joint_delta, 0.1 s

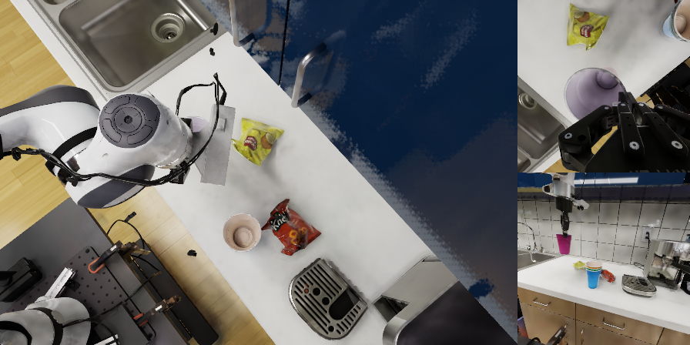R joints -8 -11 12 -140 13 137 -139, 494 58 276, 14 12 -98, -73 -66 -19, 5. Camera 446 -221 1029, 17 20 -96, 75 -66 0

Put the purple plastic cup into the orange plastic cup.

R484459465458516504473495
